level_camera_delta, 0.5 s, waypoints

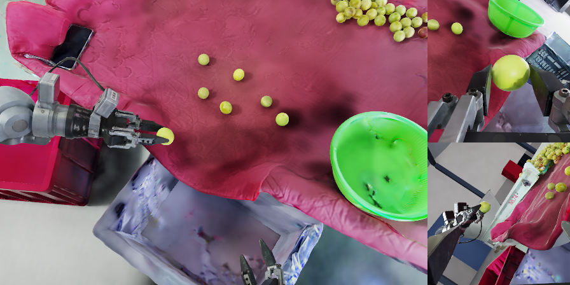R 69 717 26, -35 -17 92, 48 81 34, 101. L -116 649 251, 95 31 -3, 14 -53 -84, 38. Camera 1166, -1 94 34, 100 1 0

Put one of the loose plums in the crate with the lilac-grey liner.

R500500500 L523438394484512469494
